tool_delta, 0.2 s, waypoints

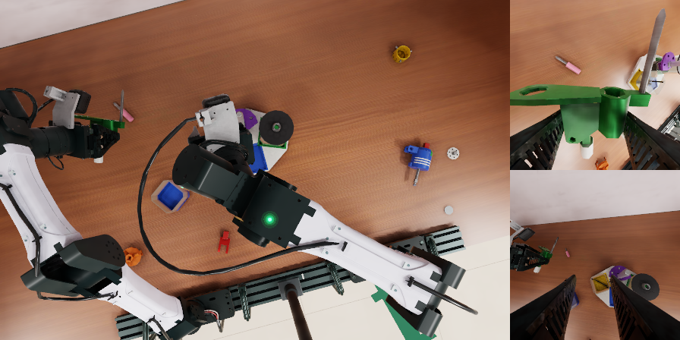R -79 614 101, -35 68 64, 93 18 31, 47. L -334 756 111, 43 87 24, 90 -40 -19, 71. Camera 888, 0 100 4, 100 0 0

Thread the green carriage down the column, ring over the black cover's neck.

R502498511496501500501 L550558519475509443489
